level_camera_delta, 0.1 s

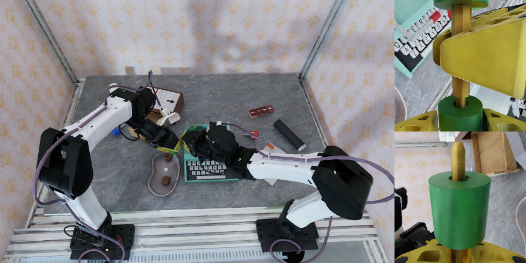R -37 686 429, -75 36 55, 29 93 -21, 9. L -67 683 389, 72 63 -29, 53 -77 -36, 28. Camera 866, 1 83 56, 100 -1 0

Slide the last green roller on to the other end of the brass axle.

R500500500500500500491 L506498509502499499498
